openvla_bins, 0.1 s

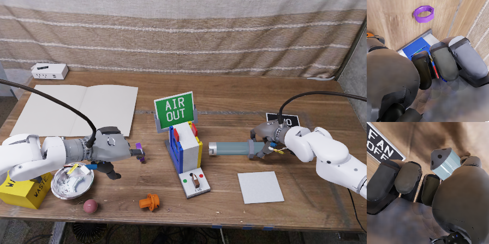R 270 97 970, -13 65 75, -5 75 -66, 46, tips -17 -140 238, -16 -193 238, 4 -138 136, 28 -137 128, 36 -151 114. L -166 125 772, -4 45 89, 68 -64 35, 65, tips -63 132 223, -61 206 224, -24 140 124, -1 144 121, 16 150 113. Camera 824, 1 -66 -75

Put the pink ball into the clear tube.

128 128 128 128 128 128 0 128 128 128 128 128 128 128 128 128 128 128 128 128 128 128 120 135 129 127 128 122 182 128 128 128 128 128 128 128 128 128 128 128 128 128 128 128
